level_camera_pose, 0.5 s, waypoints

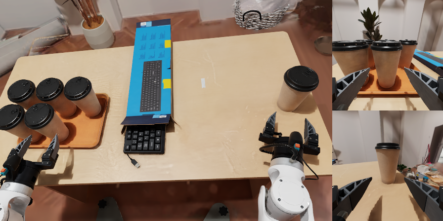R 283 641 338, 34 14 93, 94 1 -34, 82. L -468 617 310, 6 14 99, 100 0 -6, 82. Camera 703, -11 84 52, 99 13 0
R571660334534514593594501466082 L383654327506514599600500494082

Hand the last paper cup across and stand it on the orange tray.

R579663355534514593594501466083 L383639323508514599600500492083
